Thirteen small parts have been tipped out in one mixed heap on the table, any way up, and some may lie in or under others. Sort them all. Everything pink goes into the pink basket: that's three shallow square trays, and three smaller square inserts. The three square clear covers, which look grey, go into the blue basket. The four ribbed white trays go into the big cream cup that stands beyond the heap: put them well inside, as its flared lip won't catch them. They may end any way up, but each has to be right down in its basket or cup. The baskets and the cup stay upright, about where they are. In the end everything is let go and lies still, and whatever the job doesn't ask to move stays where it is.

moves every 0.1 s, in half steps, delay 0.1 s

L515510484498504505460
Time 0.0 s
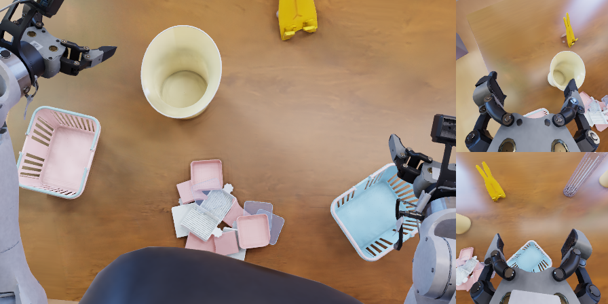C579 R582703296513558581599502483121e556698176 L446697342545557569583501445121e422694227

L529520465494508513460
L544526453491512516466
L547528450491514516484e480498476
L546528448493514516494e474496476
L544530447492514518500
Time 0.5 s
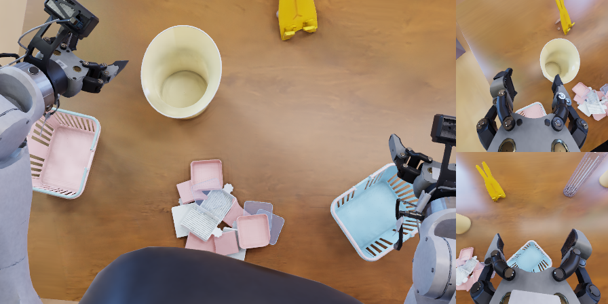C579 R582703296513558581599502483121e556698176 L455703332543566562578507438074e421694223

L546530448491514516500
L547528450491514516500
L546528448491512516500e476494492
L548526447491512516500e469494497
L546530446492516518500
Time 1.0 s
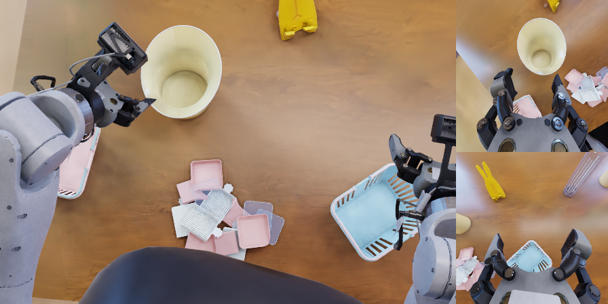C579 R582703296513558581599502483121e556698176 L465711319538577552569513429074e418693219

L546528448491516516500
L546528448491514516500
L547524450493512516500e490498512
L549524449493514516500e488498520
L545526451492516518500
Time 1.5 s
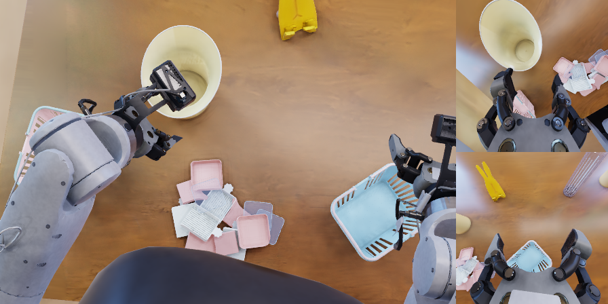C579 R582703296513558581599502483121e556698176 L476718306531586541558517420074e415692222

L547528450491514516500
L545528451494514517500e406448641
L540530453495518521500e423430669
L535528457495520521500
L538526460495516519500
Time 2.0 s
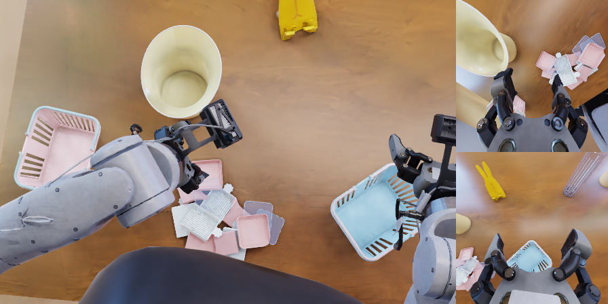C579 R582703296513558581599502483121e556698176 L488726292522593530546517413074e403683248

L541526456495514519500e536430634
L540526459495516521500e558434617
L539526462497518520500
L543526460496516519500
L543526456494514517500
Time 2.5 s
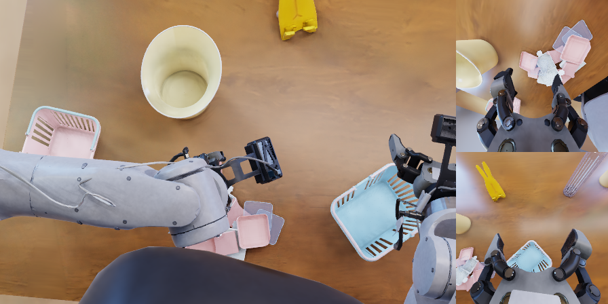C579 R582703296513558581599502483121e556698176 L498733279510597521532517407074e414670274

L544526458494514517500
L543526456494514517500
L525516475497508510500
L523512481497506510500
L524518474495506510500e560478511
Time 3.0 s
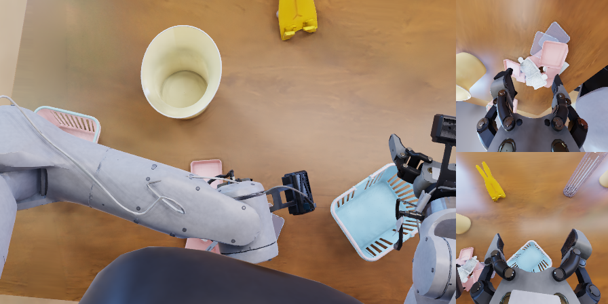C579 R582703296513558581599502483121e556698176 L507739269499599515521515403074e433665282

L528514472497508510500e561478509
L514508491500506506500
L514508491500504504500
L512510487498504505500e536480505
L513508484496504506500e540472508
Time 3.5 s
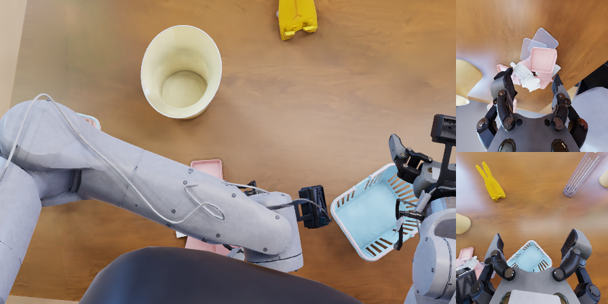C579 R582703296513558581599502483121e556698176 L512742263493599512515513402074e444662283

L509504496500504504500
L509506496501504504500
L508506493e529480504
L509506490499502503500e532472505
L507504497500504504500
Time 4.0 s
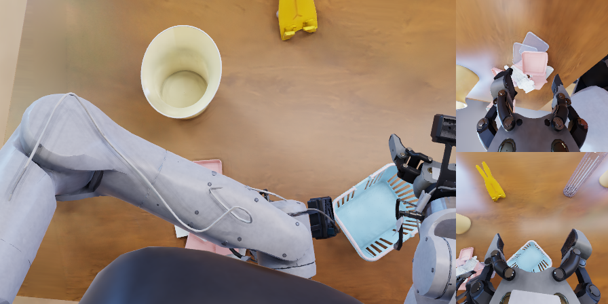C579 R582703296513558581599502483121e556698176 L515744260490599510512511401074e451658283

L504504500
hold
Le510484505
Le510484505
L502498506
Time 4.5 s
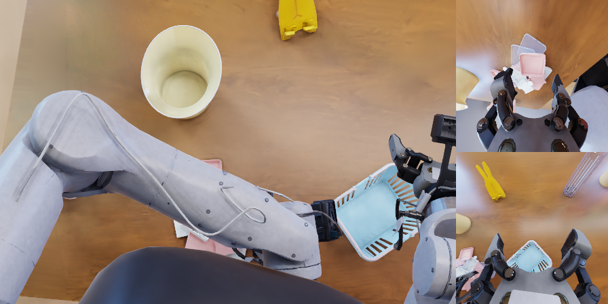C579 R582703296513558581599502483121e556698176 L515744259488599510511511401074e455655284

hold
hold
hold
hold
hold
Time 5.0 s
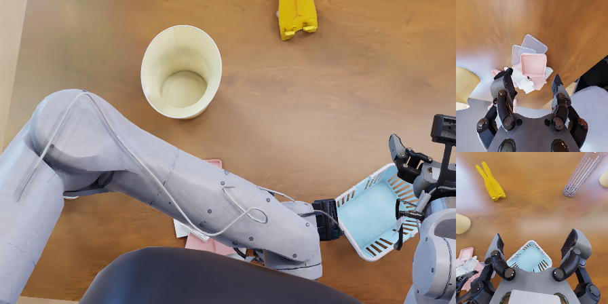C579 R582703296513558581599502483121e556698176 L516744260488599510511511401074e455654284

hold
hold
L496516501496500500500
L493532503491500499500
L488542502487498501500
L488542502487498501500e496504500
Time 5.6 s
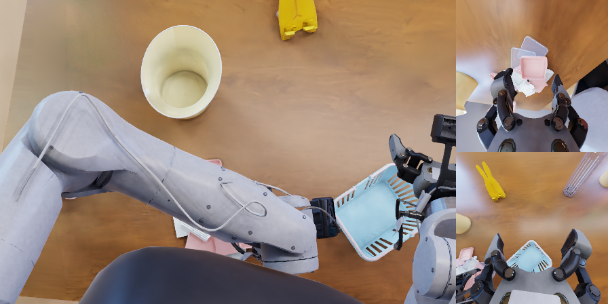C579 R582703296513558581599502483121e556698176 L515748260489599506510507401074e454655284

L492532501492498501500e503496501
L494522507
L498516501
L497514497
L499508496500502500466
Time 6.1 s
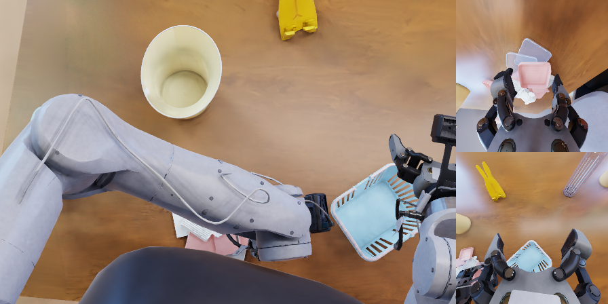C579 R582703296513558581599502483121e556698176 L514755261489599502512503401074e454656283

L500504496500502500466
L499500498500500500478e508488503
L499500498500500500480e508486505
L499498503500502500480
L499498498500502500480
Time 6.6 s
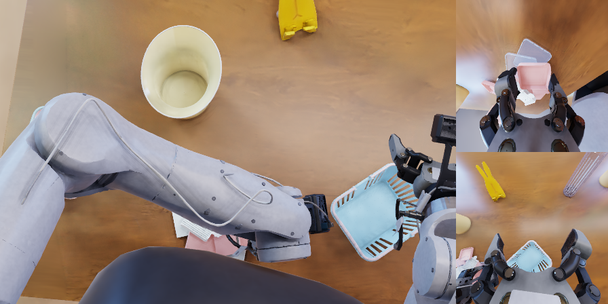C579 R582703296513558581599502483121e556698176 L514755261489599502511503401061e455655284

L499484498
L499470498
L502444499
L503424501
L505438502
